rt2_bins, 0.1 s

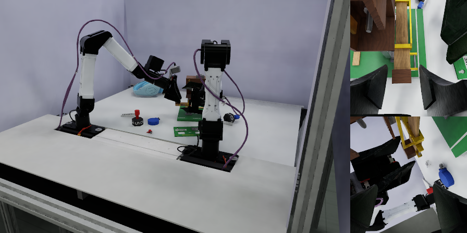R 276 -78 123, 54 77 -34, -41 -11 -91, 90. L 328 -28 104, 32 -86 -40, -94 -35 0, 51. Camera -878 -591 513, 84 41 -36, 44 -90 0

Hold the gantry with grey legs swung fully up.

0 128 128 128 128 128 128 15 128 128 128 129 129 128 116
